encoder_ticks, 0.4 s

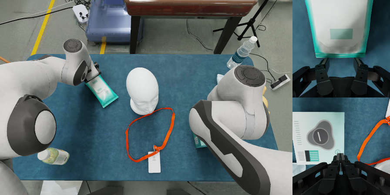R joints 4 -12 -3 -148 -1 137 127, 429 -240 193, 0 0 -100, -18 98 0, 1. L joints 11 42 -5 -101 21 152 83, 687 340 26, 15 13 -98, -67 74 0, 50. Camera 214 -10 864, 39 2 -92, 5 -100 0
2098,1917,2010,363,2034,3601,3495,1,2168,2525,1996,893,2283,3774,2991,50

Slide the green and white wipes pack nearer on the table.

2098,1917,2010,363,2034,3601,3495,0,2214,2459,1920,760,2335,3843,3177,50
